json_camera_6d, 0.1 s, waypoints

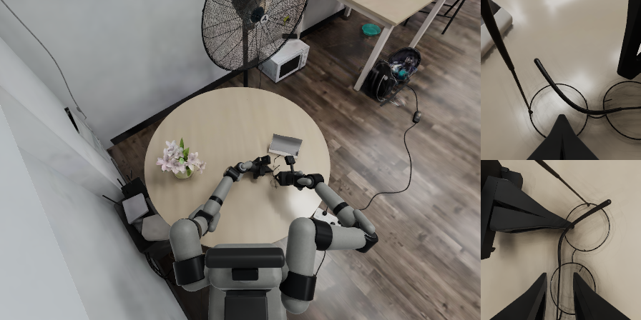R 190 87 1264, -50 -1 86, 86 -2 50, 22. L 159 58 1322, 87 20 45, 4 88 -48, 0. Camera 1201, -2 -49 -87
{"right": {"position": [0.190, 0.087, 1.264], "rotation": [-0.015, -1.000, -0.021, 0.863, -0.024, 0.504], "gripper": 0.022}, "left": {"position": [0.159, 0.058, 1.322], "rotation": [0.492, -0.435, -0.754, 0.041, 0.877, -0.479], "gripper": 0.000}}

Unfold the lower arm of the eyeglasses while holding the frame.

{"right": {"position": [0.188, 0.091, 1.270], "rotation": [-0.029, -0.999, -0.018, 0.865, -0.034, 0.500], "gripper": 0.021}, "left": {"position": [0.161, 0.061, 1.321], "rotation": [0.497, -0.442, -0.747, 0.033, 0.870, -0.492], "gripper": 0.000}}
